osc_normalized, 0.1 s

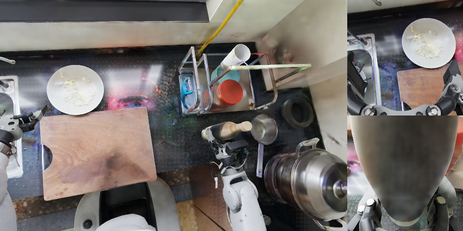R 310 -381 155, 99 8 -15, 8 -100 -3, 69. L 457 237 221, 82 -13 -56, -15 -99 1, 121. Camera 279 -41 847, 14 -24 -96, -16 -96 22

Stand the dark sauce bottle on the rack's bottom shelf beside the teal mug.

[0.009, -0.091, -0.009, 0.005, -0.008, -0.045, 0.54, 0.000, 0.000, 0.000, 0.000, 0.000, 0.000, -1.00]
